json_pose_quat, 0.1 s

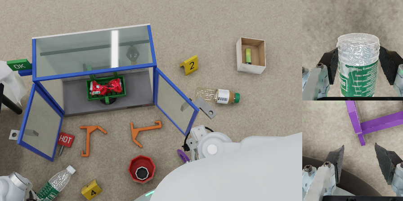R 217 -120 70, 0 8 -100, 11 -99 -8, 45. L 250 431 31, -1 2 -100, 83 55 0, 53. Camera 103 66 1172, 34 -9 -94, -25 -97 0
{"right": {"position": [0.217, -0.120, 0.070], "rotation": [0.039, -0.998, -0.054, 0.000], "gripper": 0.045}, "left": {"position": [0.250, 0.431, 0.031], "rotation": [0.008, -0.473, -0.881, -0.006], "gripper": 0.053}}

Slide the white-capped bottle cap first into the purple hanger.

{"right": {"position": [0.219, -0.120, 0.066], "rotation": [0.005, -0.987, -0.160, 0.019], "gripper": 0.044}, "left": {"position": [0.250, 0.432, 0.032], "rotation": [0.008, -0.469, -0.883, -0.005], "gripper": 0.011}}
